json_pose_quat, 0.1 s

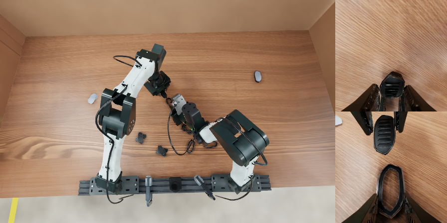R 347 -3 14, 68 50 -53, 59 -81 -1, 30. L 404 50 55, -11 -19 -98, 61 -78 9, 22. Camera 19 0 903, 32 3 -95, -2 -100 -4
{"right": {"position": [0.347, -0.003, 0.014], "rotation": [0.153, -0.832, -0.271, -0.459], "gripper": 0.030}, "left": {"position": [0.404, 0.050, 0.055], "rotation": [0.075, 0.941, 0.319, -0.083], "gripper": 0.022}}

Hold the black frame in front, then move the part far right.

{"right": {"position": [0.346, -0.003, 0.012], "rotation": [0.153, -0.831, -0.272, -0.459], "gripper": 0.025}, "left": {"position": [0.385, 0.032, 0.039], "rotation": [0.058, 0.941, 0.315, -0.104], "gripper": 0.017}}
